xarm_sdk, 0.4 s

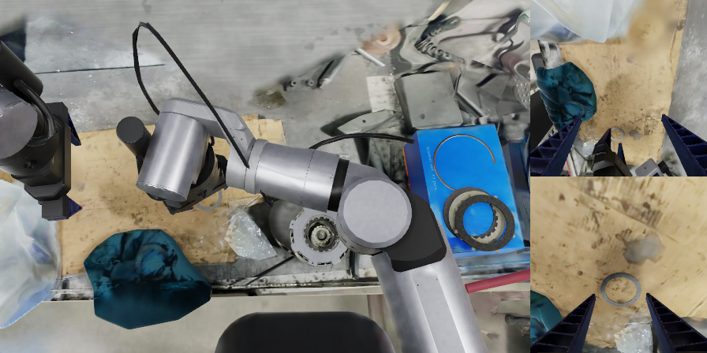R 364 106 27, 7 1 -100, 50 -86 2, 66. L 369 295 163, 0 0 -100, 100 9 0, 103. Camera 145 6 944, 27 -1 -96, -2 -100 0
right.set_servo_cartesian([364.2, 106.2, 26.9, 178.6, -3.8, 30.3])
right.set_gripper_position(546)
left.set_servo_cartesian([368.9, 294.7, 162.6, -180.0, 0.0, 94.9])
left.set_gripper_position(844)

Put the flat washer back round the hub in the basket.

right.set_servo_cartesian([364.8, 106.8, 19.5, 178.5, -3.8, 30.3])
right.set_gripper_position(543)
left.set_servo_cartesian([368.7, 294.8, 162.4, -179.9, 0.0, 94.9])
left.set_gripper_position(850)
